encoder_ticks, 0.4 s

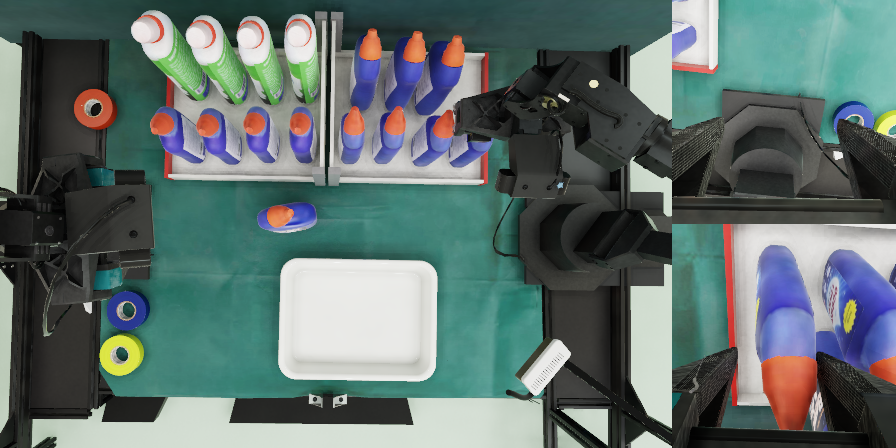R joints -37 -15 26 1 79 -126, 162 -249 188, -1 1 -100, 1 100 1, 46. L joints -1 -30 11 1 100 -7, -1 251 325, 0 -15 -99, -99 -10 2, 67. Camera -4 0 854, 3 -2 -100, 1 -100 2
1629,1874,2344,2057,2949,614,46,2032,1705,2171,2054,3186,1969,67

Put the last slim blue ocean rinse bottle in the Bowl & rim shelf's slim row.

1636,1872,2233,2057,3066,625,46,2032,1705,2171,2054,3186,1969,67
